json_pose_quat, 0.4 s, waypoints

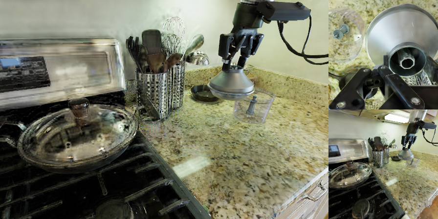R 589 82 215, 16 0 -99, 0 100 0, 56. Camera 215 506 345, 79 -41 -46, -46 -89 1
{"arm": {"position": [0.589, 0.082, 0.215], "rotation": [0.079, 0.001, 0.997, -0.002], "gripper": 0.056}}

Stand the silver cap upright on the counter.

{"arm": {"position": [0.586, 0.150, 0.140], "rotation": [0.087, 0.001, 0.996, 0.000], "gripper": 0.017}}
